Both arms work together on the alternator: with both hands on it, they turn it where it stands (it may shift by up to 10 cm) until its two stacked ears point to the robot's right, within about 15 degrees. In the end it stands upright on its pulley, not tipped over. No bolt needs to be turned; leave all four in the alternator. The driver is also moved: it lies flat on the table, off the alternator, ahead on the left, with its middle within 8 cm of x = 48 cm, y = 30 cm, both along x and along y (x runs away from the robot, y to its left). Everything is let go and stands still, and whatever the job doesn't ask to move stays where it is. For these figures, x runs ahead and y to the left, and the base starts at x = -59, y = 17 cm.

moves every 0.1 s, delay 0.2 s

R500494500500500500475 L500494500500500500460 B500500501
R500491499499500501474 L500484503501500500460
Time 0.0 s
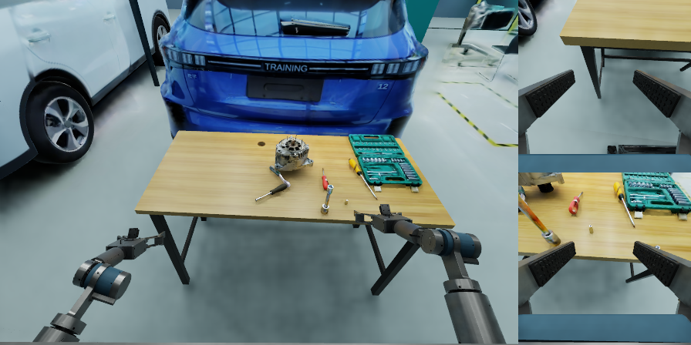C542 R604684399502566575600496501089e607638254 L400700382498568574600500502087e397640237 E500543

R500495499500500501483 L500488503501500500460
R500494499 L499488503501500499467
R500491498 L499484503501499499484
R500493499 L500485502501499500495
R500494499 L500486502
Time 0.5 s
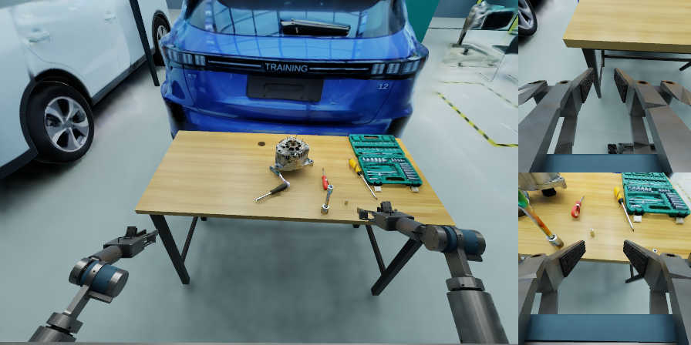C542 R604679399502566575600496501066e607637255 L400695382498568573600500502029e396640238 E500543

R500490499 L500483503
R500492499 L500486503
L500492503
R500503499 L500495503
R501503499 L499495503
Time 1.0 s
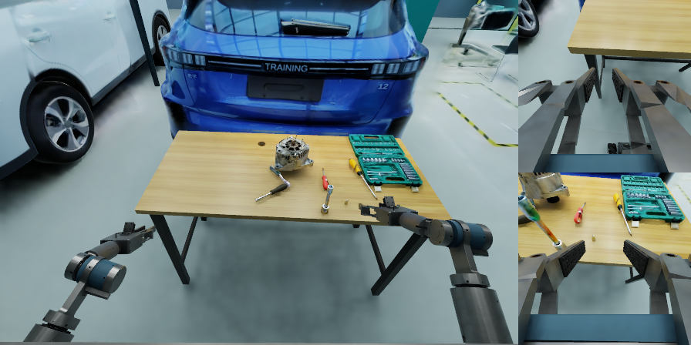C542 R604675399502566575600496501066e608637256 L400691382498568573600501502029e396640238 E500543

R500503499 L499496502
R500503499 L500496502
R500503499 L500495503
R500502499 L500495503
R500503499 L500495503
R500502499 L499496503
R500502499 L499496503
L500497502
L500497501
L500497501
L500497502
L500497502
L500498501
L499498501
L499497502
L500497502
L500498502
R499500499499501500500e498500502 L500498502
R497500498498503502500e495500504 L500497502
R494501497497505505500e492500505 L500497501
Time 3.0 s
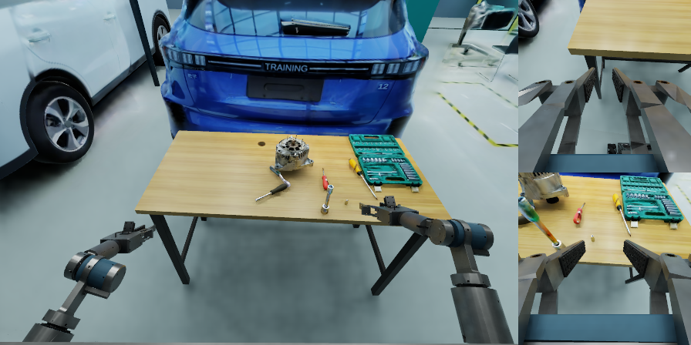C542 R604675398502566575600496500066e607637256 L400690382498568574600500502029e396640238 E500543

R491502495496507507500e489500507 L499497501
R489502492495509509500e486499509
R487501490493512510500e483498512
R486501488492514512500e480497515
R484500484491516513500e478496515
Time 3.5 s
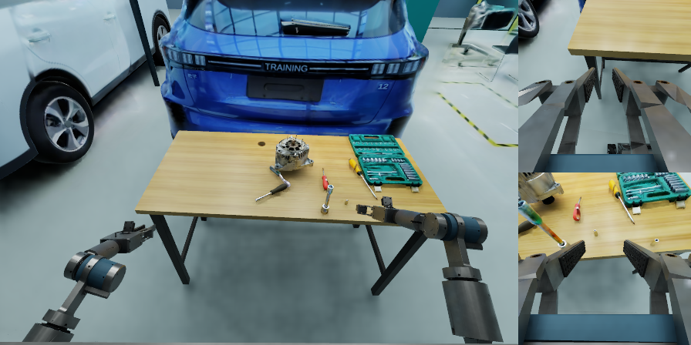C542 R599677394504575566597512481066e599636261 L400690382498567574600500502029e396640238 E500543

R483498481490519513500e476495516
R481496479490520513500e474494516
R479494475490522514500e473492515
R479493471489524514500e473491515
R478491469489525513500e472489516
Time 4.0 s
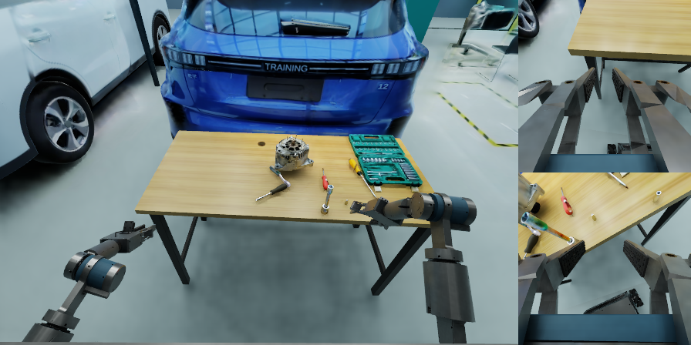C542 R590675384505586551579528446066e588633268 L400690382498567574600500502029e396640238 E500543

R477489466489526512500e472488515
R475487464488526512500e472487514
R475485463488526511500e473486513
R475484462489525510500e474486511
R475483462489524509500e476486509
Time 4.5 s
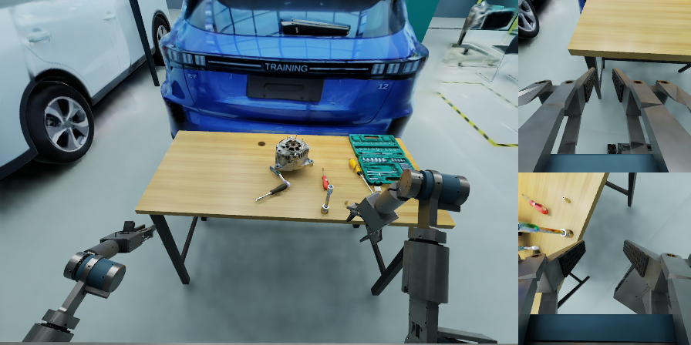C542 R579670365504596528535525410066e574627276 L400690382498567574600500502029e396640238 E500543

R475483463489523508500e478486509
R477483465490521506500e481487507
R479484469491518505500e483488506
R481486473492515504500e485490505
R484488478493513503500e488491504
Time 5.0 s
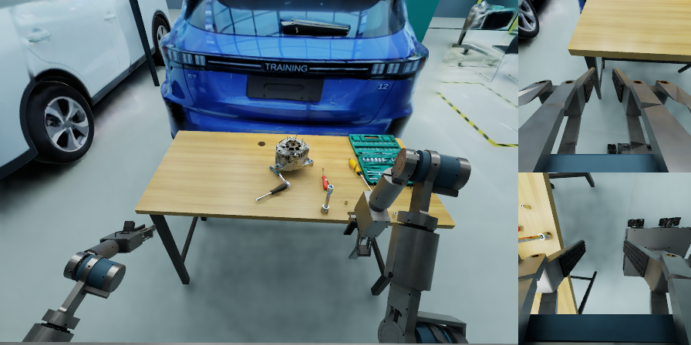C542 R567661345499600509491509401066e563621279 L400690382498567574600500502029e396640238 E500543

R489491484495509502500e492494503
R494494491497505501500e495496501
R498498497e498499500
hold
hold
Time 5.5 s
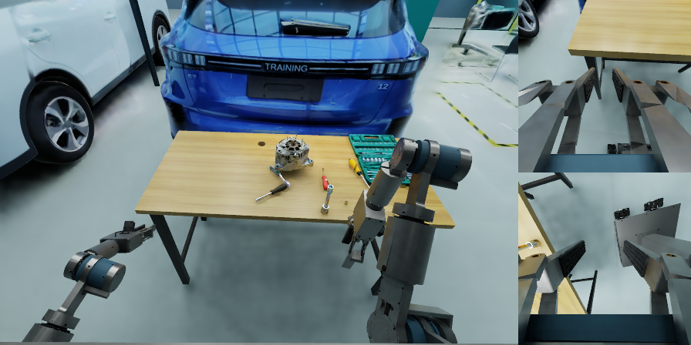C542 R562657338497600501477501403066e558618281 L400690382498567574600500502029e396640240 E500543

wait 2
L509501502499502499500e500500504
L532502506498507498500e503500512
L563501511497514496500e508500522
L594498512496521494500e513499532
L618490509496527494500e517496540
L633480500498533494500e519493545
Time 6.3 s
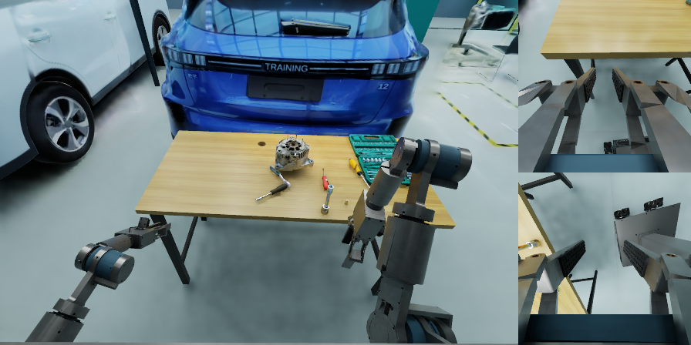C542 R562657338497600501477500403066e558618281 L431690386521570568597494477029e400638250 E500543

L640468488500537495500e520489548
L643458474501541495500e522484551
L632453461503542496500e523480550
L616450451505541498500e522477547
L599451442507539498500e521475542
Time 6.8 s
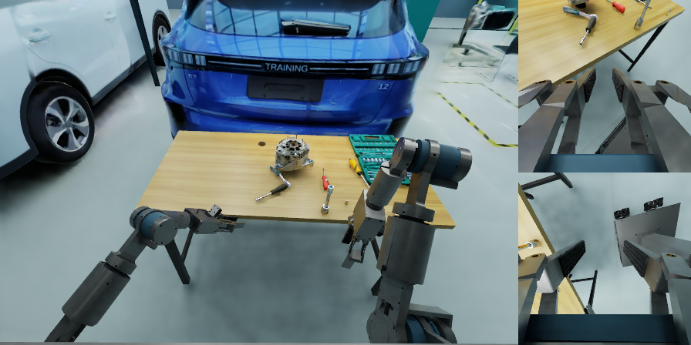C542 R562657338497600501477500403066e558618281 L504671373566567535554490417029e411631273 E500543

L578457441507536498500e518476535
L556466446506530499500e516478529
L537475459504521500500e511483521
L520486475503513500500e507489513
L507495491501505500500e502497504
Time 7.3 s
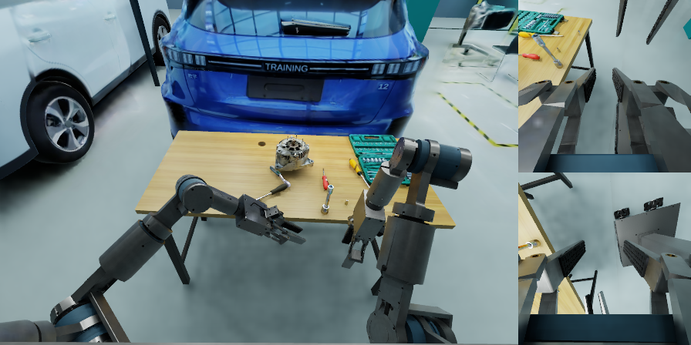C542 R562657338497600501477500403066e558618281 L536653349577563503505498400029e418622289 E500543

hold
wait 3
B505500500
B510500500
B515500500
B518500500
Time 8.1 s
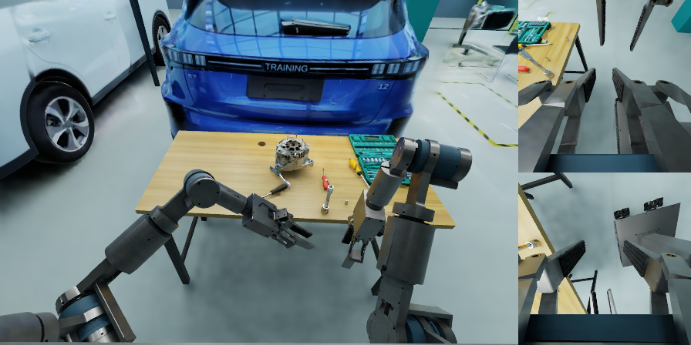C542 R562657339497600501477500403066e558618282 L538652347577563500500499400029e420620292 E500543

B519499500
B520499500
B520499500
B520499500
B520499500
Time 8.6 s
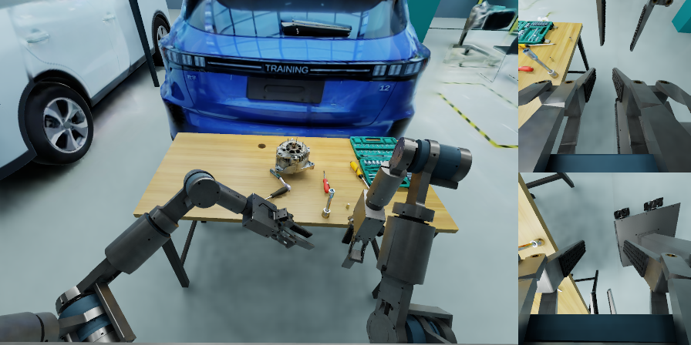C543 R561661339497600501476500403066e558622281 L538657347577563499500499400029e419624292 E500543

B519499500
B519499500
B519499500
B519499500
B520499500
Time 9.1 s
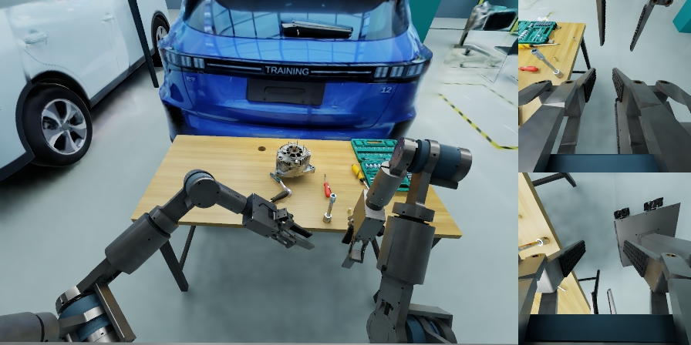C543 R563661340497600501476500403066e559622283 L539656348577563500500499400029e420624294 E500543

B520499500
B520499500
B519499500
B519498500
B519498500
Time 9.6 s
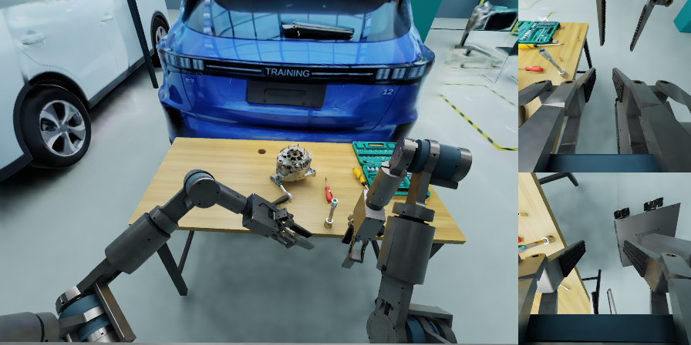C542 R561659339497600501476500403066e557620282 L537655347577563499499499400029e418623293 E500543

B519498500
B520499500
B520499500
B520499500
B520499500
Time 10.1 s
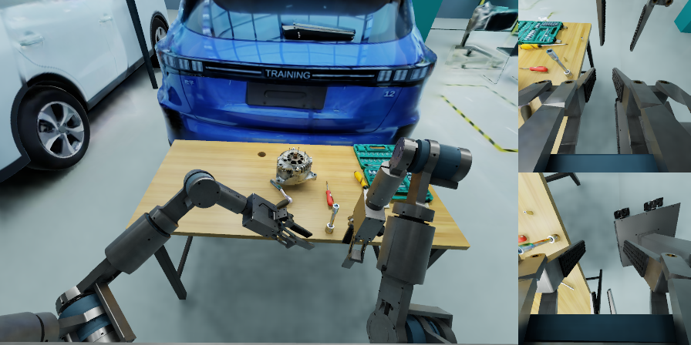C543 R562659337497600501476500403066e558620279 L539655345577563499499499400029e420623291 E500543

B520499500
B519499500
B519498500
B519498500
B519498500
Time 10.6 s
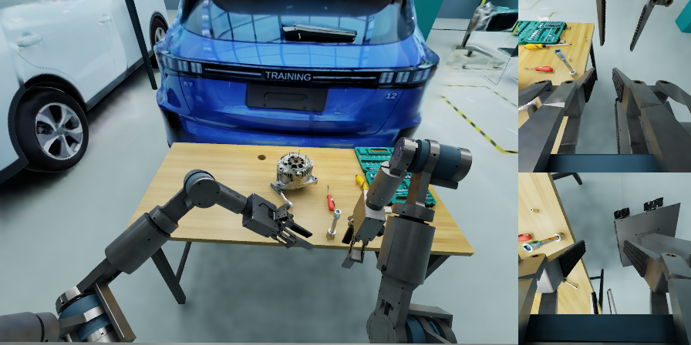C543 R557663342497600501476500403066e554624284 L534658350577563499499499400029e415626296 E500543

B520499500
B520499500
B520499500
B520499500
B519499500
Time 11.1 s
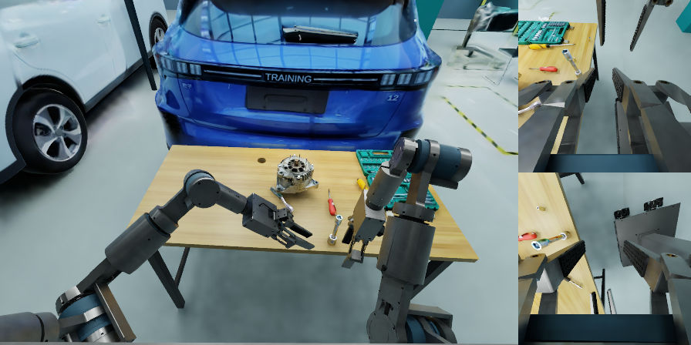C543 R564660338497600501475500403066e560621281 L540655346577563499499499400029e421623293 E500543

B519498500
B519498500
B519498500
B520499500
B520499500
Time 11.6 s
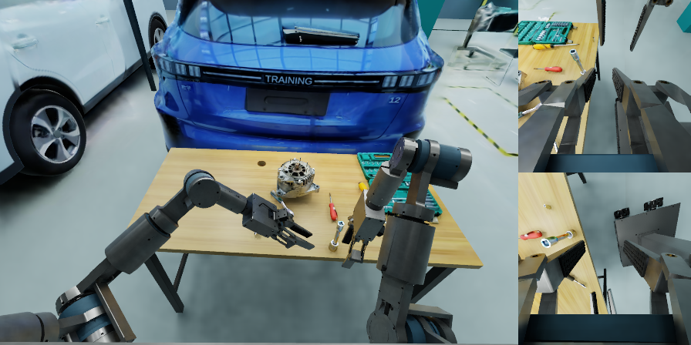C542 R558660338497600501476500403066e554621281 L534655346577563499500499400029e416623292 E500543

B520499500
B520499500
B519499500
B519499500
B519498500
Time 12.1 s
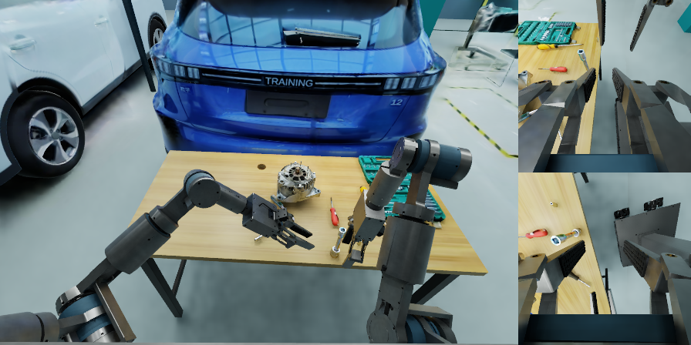C543 R566663336497600501475500403066e561624279 L542658345577563498499499400029e423626292 E500543

B519498500
B520498500
B520499500
B520499500
B520499500
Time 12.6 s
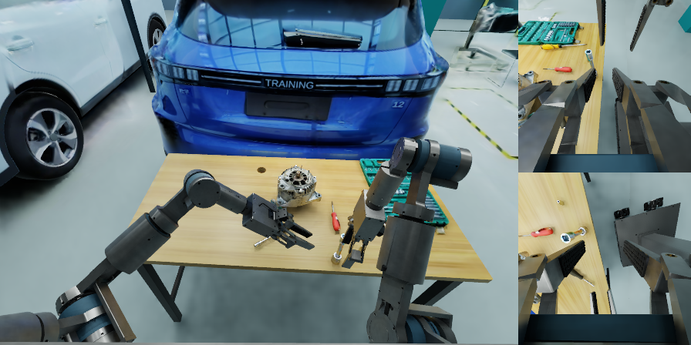C542 R563659340497600501475500403066e559620283 L539654348577563499499499400029e420622295 E500543

B519499500
B519499500
B519499500
B519498500
B520498500
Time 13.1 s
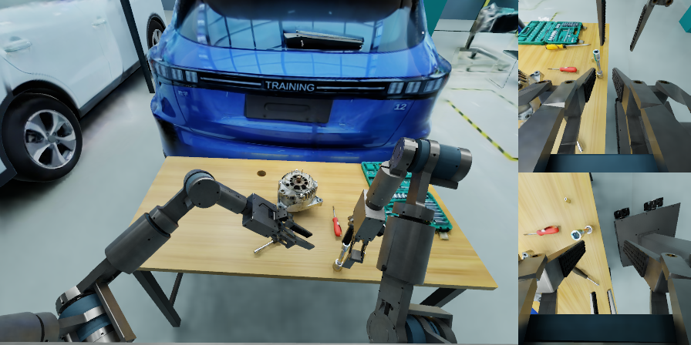C542 R561657342497600501476500403066e557618284 L537652350577563499500499400029e418620295 E500543

B520498500
B520499500
B520499500
B519499500
B519499500
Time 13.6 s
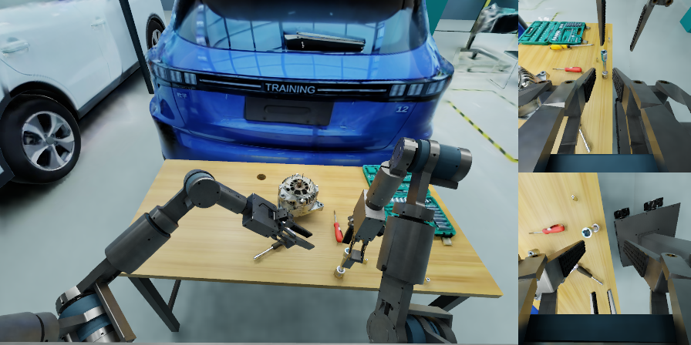C543 R561660340497600501476500403066e557621283 L537656348577563499499499400029e418623294 E500543

B519499500
B519498500
B520498500
B520498500
B520499500
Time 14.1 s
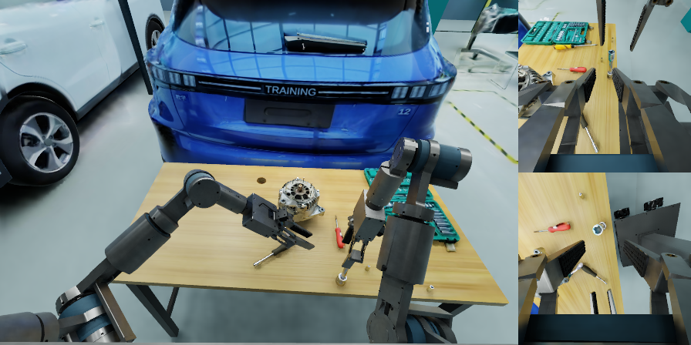C543 R564658339497600501476500403066e560619282 L540653347577563499499499400029e421621293 E500543

B520499500
B519499500
B519499500
B519499500
B519499500
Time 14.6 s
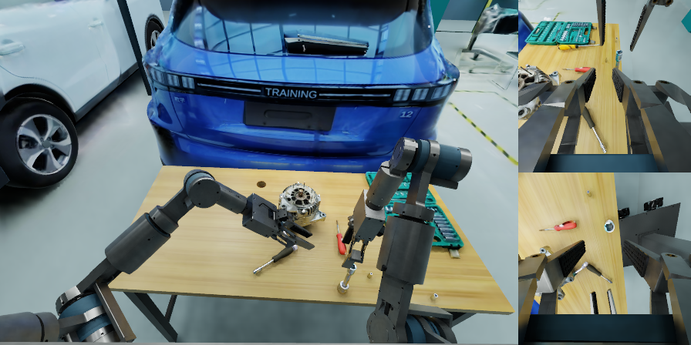C544 R561662338497600501476500403066e557623280 L537658346577563499499499400029e418626292 E500543

B520498500
B520498500
B520498500
B520498500
B519499500
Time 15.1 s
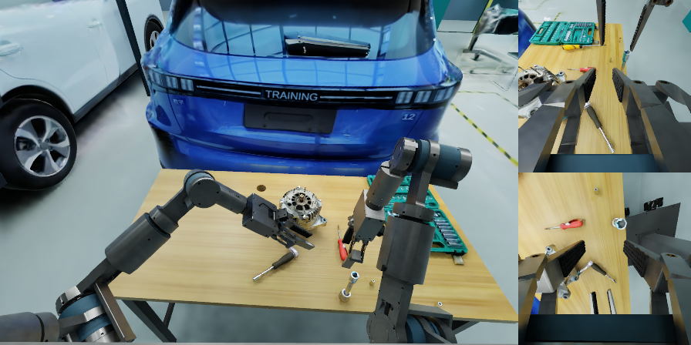C543 R564662340497600501476500403066e560623283 L540658348577563499500499400029e421626294 E500543

B519499500
B519499500
B519499500
B520499500
B520499500
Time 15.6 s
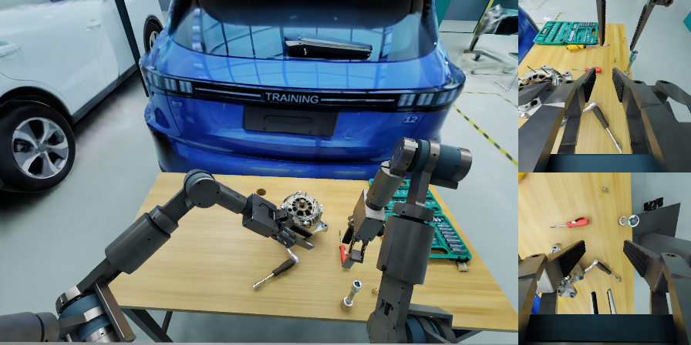C543 R562659339497600501476500403066e559620281 L538654347577563500500499400029e420622292 E500543

B520498500
B520498500
B519498500
B519499500
B519499500
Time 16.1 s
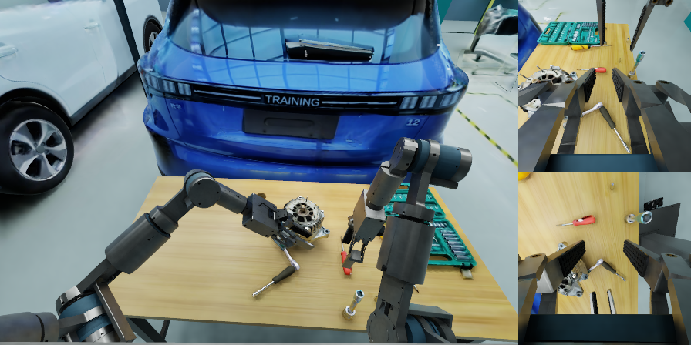C542 R560663338497600501476500403066e556624281 L536659346577563499499499400029e417627292 E500543

B519499500
B520499500
B520499500
B520499500
B520498500
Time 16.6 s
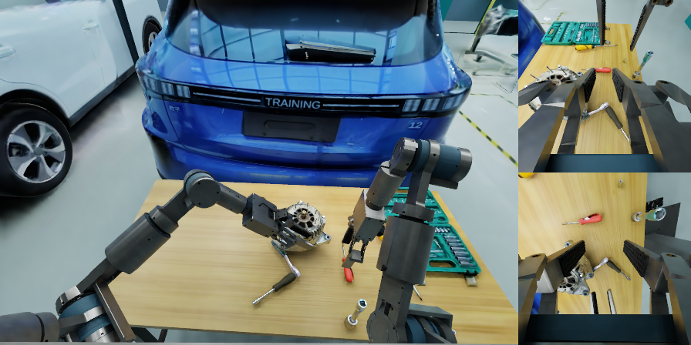C543 R563657342497600501477500403066e560618284 L539653349577563500500499400029e421620294 E500543

B519498500
B519498500
B519499500
B519499500
B520499500
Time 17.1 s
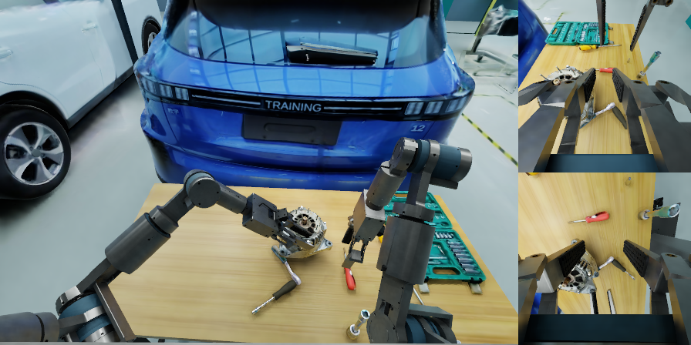C543 R566661335497600501476500403066e562622277 L542657343577563499500499400029e423625288 E500543

B520499500
B520499500
B520498500
B519498500
B519498500
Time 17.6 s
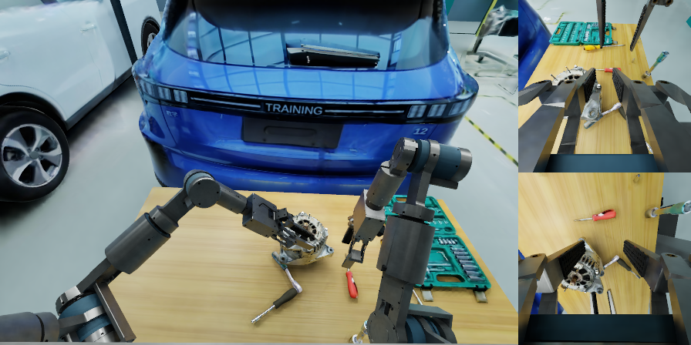C543 R561661339497600501476500403066e557622281 L537656347577563499499499400029e419624293 E500543

B519499500
B519499500
B520499500
B520499500
B520499500
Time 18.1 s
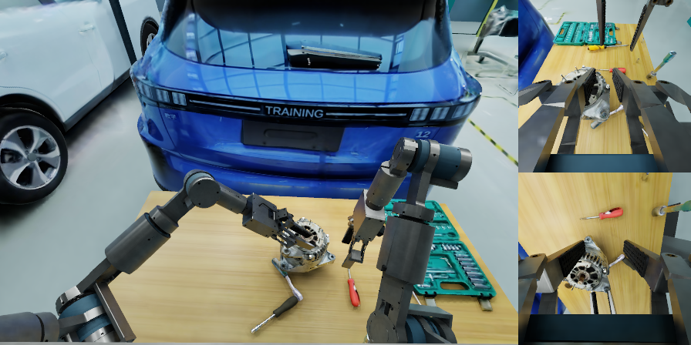C542 R563658341497600501476500403066e559619283 L539654349577563499499499400029e420622295 E500543

B520498500
B519498500
B519498500
B519499500
B520499500
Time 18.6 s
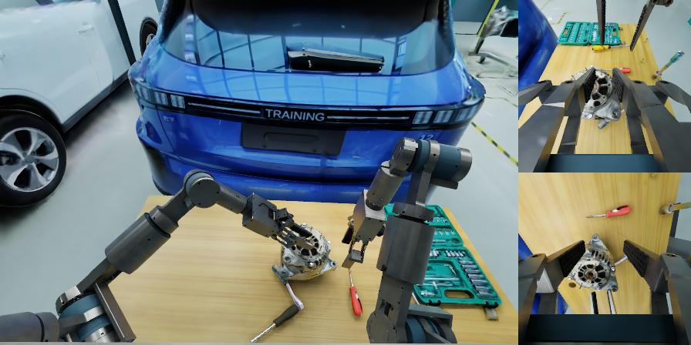C543 R561662336497600501475500403066e556623279 L537657344577563499499499400029e418625291 E500543

B520499500
B515499500
B510499500
B505499500
hold
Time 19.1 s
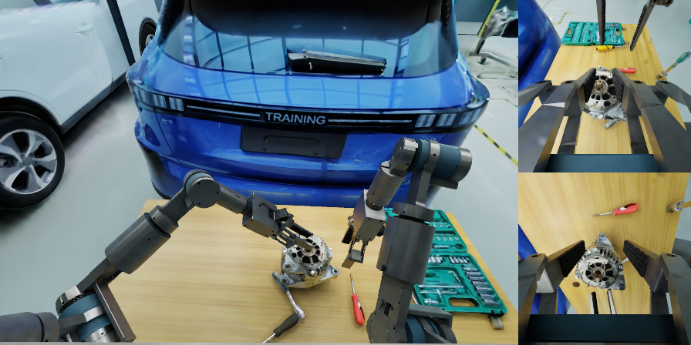C543 R560661343497600501476500403066e556622285 L536656351577563499500499400029e417624296 E500543

hold
hold
R499503500 L497502501
R498507501 L494503502
R498510501e513509498 L494505503e483498505
R499512501500499501500e517511498 L495505502e481497507
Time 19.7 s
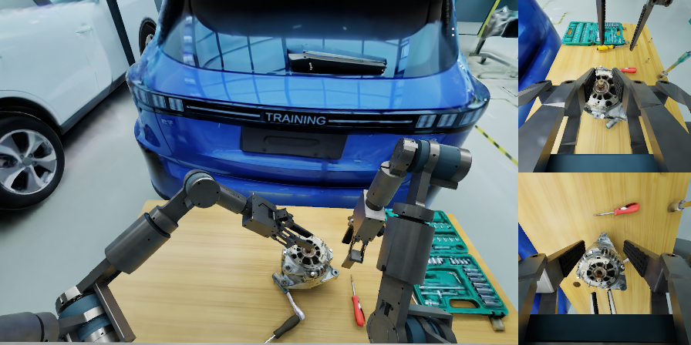C543 R562662339497600502476501403066e560623281 L537657347577564500500499400029e418624293 E500543

R501514501 L496505502
R500515501 L498505502500499499500
R499512500 L499504501
R499511500e515509497 L500505500e490496506
R499513500e519511497 L501505501e489494508
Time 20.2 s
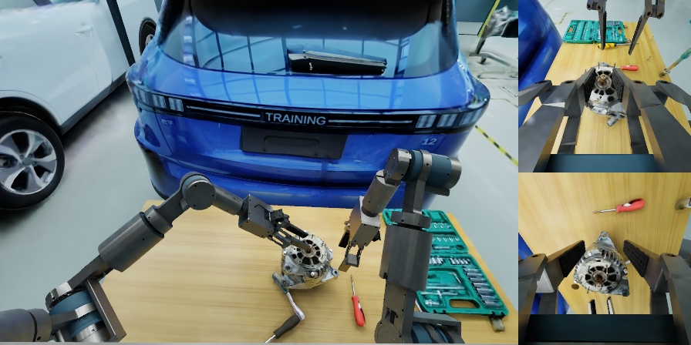C543 R561669340496600502477501403066e564627279 L536660348578563500501499400029e414624294 E500543

R502515500 L500505502
R500511500 L500503501
R500510500 L501503500
R500512501e513507496 L502503500
R500514500e515508496 L502504501e494495506
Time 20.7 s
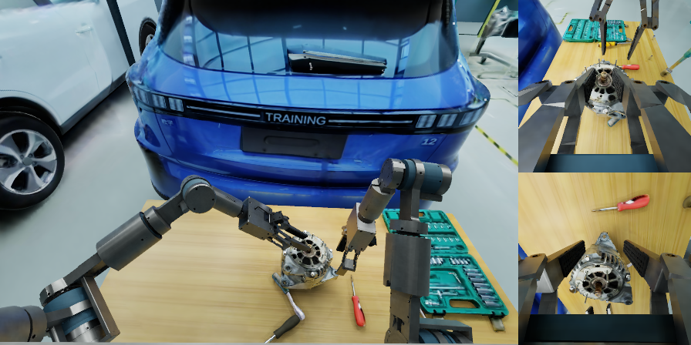C543 R561675340496600502477500403066e568630277 L536662349578563500501499400029e411623296 E500543

R501515500 L502504501e493495507
R500509500 L501503500
R500508500 L502503500
R500512500e510506496 L503503500
R500513500e512506496 L503503500
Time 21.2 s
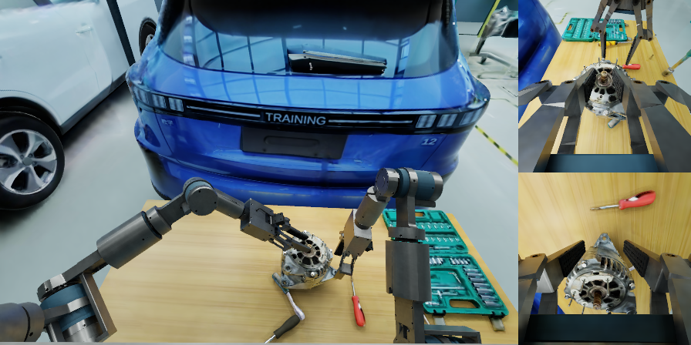C543 R561681340496600502477500403066e572632274 L537664349578563500501499400029e411622297 E500543

R501511500 L502503500
R500510500 L502503500
R500509500 L502503500e497497504
R500508500 L502503500e497497504
R500508500e509504497 L502502500
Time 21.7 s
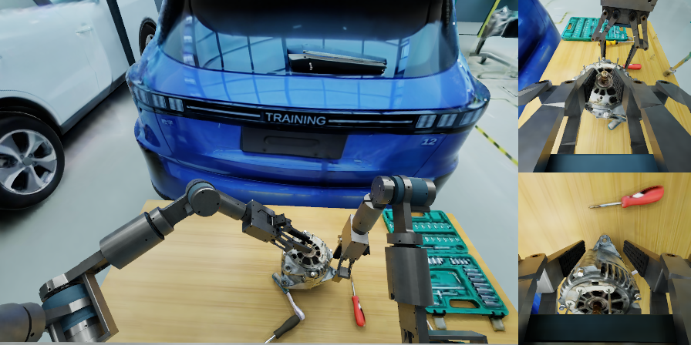C543 R561687340496600501477500403066e575634273 L539665348578563500501499400029e411622297 E500543

R500507500e510504498 L502502500
R501506500 L502502500
R500506500
R500505500 L501501500
R500505500 L501501501
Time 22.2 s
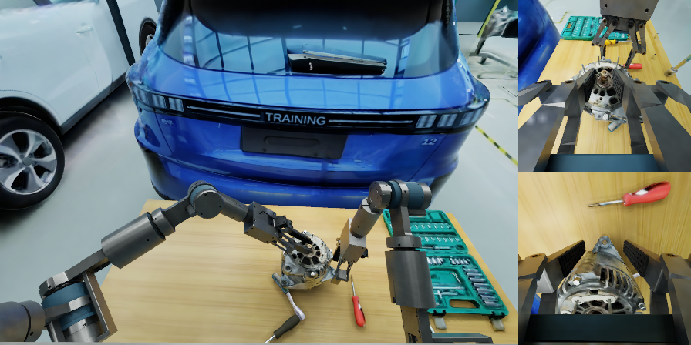C543 R561690340496600502477500403066e577635272 L539666349578563500501499400029e411621297 E500543

R500504500 L501501500
R500504500 L501501500
R500504500e508503499 L501501500
R500504500e508503499 L501501500
R501504500 L501501500
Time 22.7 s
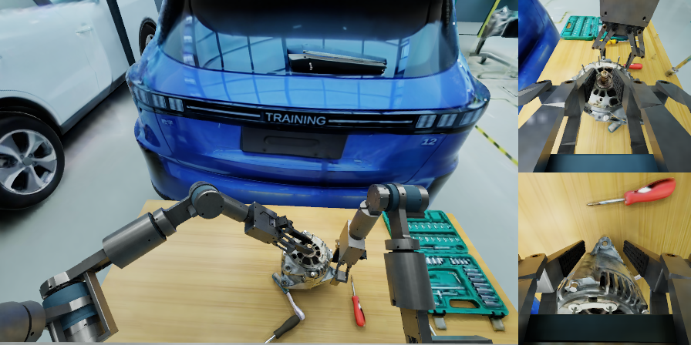C543 R561693340496600501477500403066e577636271 L540667349578563500501499400029e412621297 E500543

R500504500 L501501500
R500504500 L502501500
R501504500 L501502500
R500504500 L501501500
R500504500 L501501500
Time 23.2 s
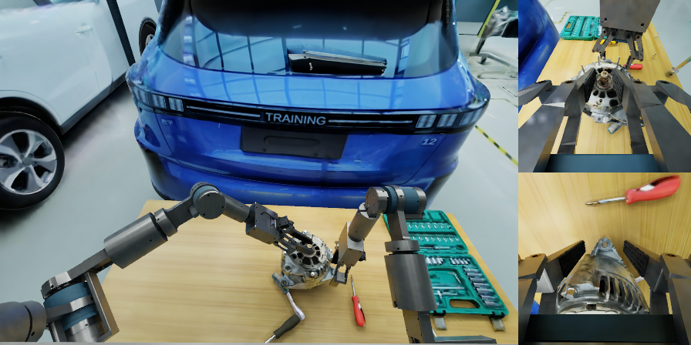C543 R561695340496600502477500403066e579636271 L540667349578563500501499400029e412621297 E500543

hold
hold
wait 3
R501500500501500500495 L500500500501500501495
R502500500501500499495 L499500500501501501495
R501500499500500499489 L499500500500501500489
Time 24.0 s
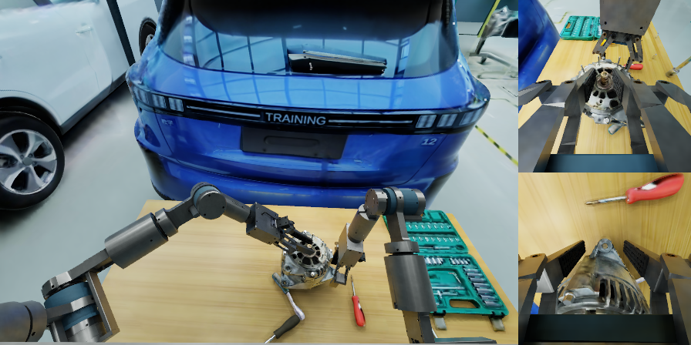C543 R561696340496600501477500403064e579636270 L540668349577563501501500400026e412621297 E500543

R500500500500500500489 L500500500500500500489
R500500500500500500489 L500501500500500500489
R500500500500500500489 L500500500500500500492
R500500500500500500489 L500500500500500500494
R500500500500500500489 L500500500500500500495
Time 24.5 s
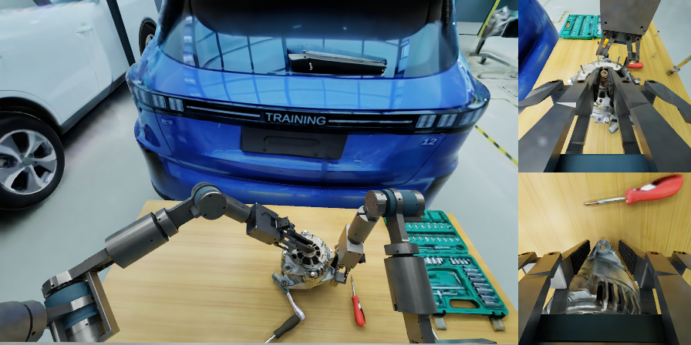C543 R561696340496600502477501403046e579637270 L540668349577563500500500400013e413621298 E500543

R500500499500500500489 L500500500500500500495
R500500499500500500495 L500500500500500500505
R500500500500500500495
R501500502499497500495 L500500500500499500500
R502500504499495500505
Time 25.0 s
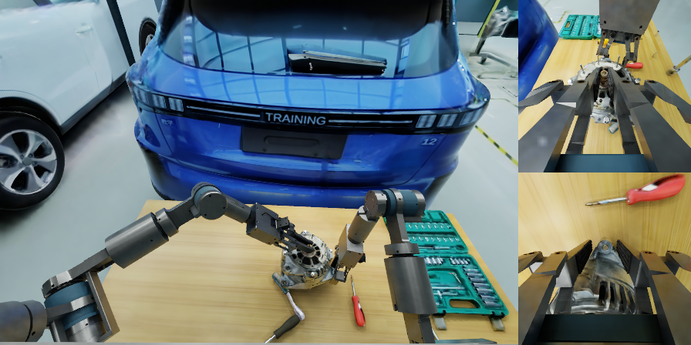C543 R561696340496600502477501403043e579636270 L540668349577563500500500400013e412621297 E500543

R502500508500492500500 L500500500500498500500
R502500510500490500500 L500501500500497500500
R502499512501488500500 L500501500500496500500
R502500514501487500505 L499500500500496500500
R501500515500487500500 L499500500501497500500
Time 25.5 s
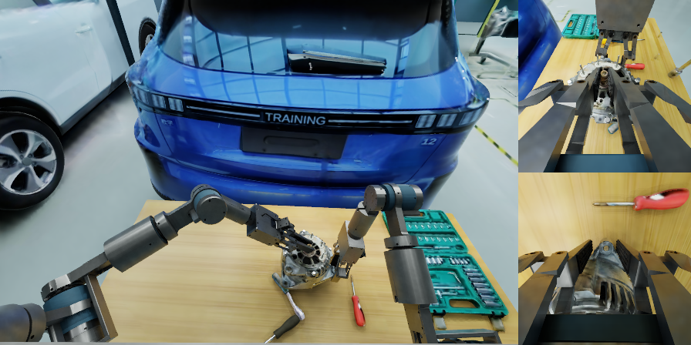C543 R562696343496600500493500400041e581635274 L540668349577564504505500400013e412622296 E500543

R500500515500487500500 L500500500500497500500
R499500515501487500500 L500501500500496500500
R498499516501486500500 L499501499500496500500
R497499515500486500500 L499501499501497500500
R496499516501486500505 L500501499501496500500
